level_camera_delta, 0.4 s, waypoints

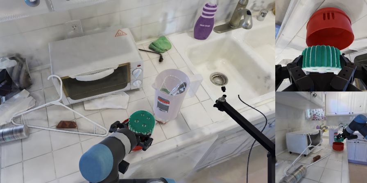R 3 690 324, 35 69 63, -87 0 49, 77. Camera 812, 0 81 58, 100 0 0

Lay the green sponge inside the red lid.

R475503503500499500461
